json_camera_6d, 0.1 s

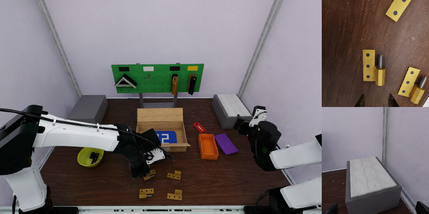R 419 55 714, 26 -55 80, 97 18 -19, 94. L -71 271 626, 17 71 69, 33 61 -72, 29. Camera 664, 0 -77 -63
{"right": {"position": [0.419, 0.055, 0.714], "rotation": [0.038, -0.817, -0.575, 0.965, 0.179, -0.191], "gripper": 0.094}, "left": {"position": [-0.071, 0.271, 0.626], "rotation": [0.929, -0.346, 0.134, 0.332, 0.614, -0.716], "gripper": 0.029}}

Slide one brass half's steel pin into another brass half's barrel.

{"right": {"position": [0.419, 0.055, 0.714], "rotation": [0.038, -0.817, -0.575, 0.965, 0.180, -0.191], "gripper": 0.094}, "left": {"position": [-0.064, 0.270, 0.623], "rotation": [0.930, -0.348, 0.121, 0.322, 0.607, -0.727], "gripper": 0.030}}
